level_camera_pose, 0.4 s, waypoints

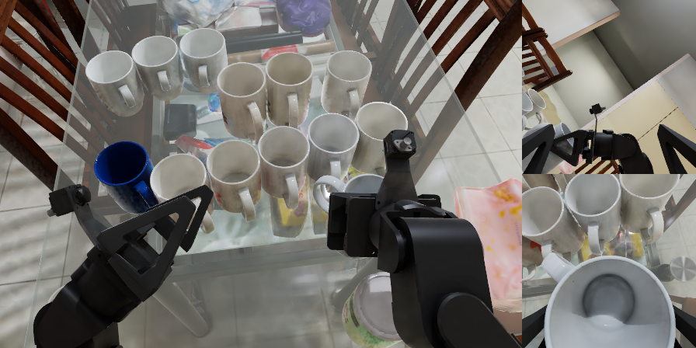R 130 456 219, -7 79 61, 100 8 1, 83. L -76 337 174, 72 -40 56, 0 -82 -58, 100. Camera 578, -2 85 52, 100 2 0
R533614305493579561600508501083 L481584294572460556500418442100

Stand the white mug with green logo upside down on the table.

R532627307501582558600500498042
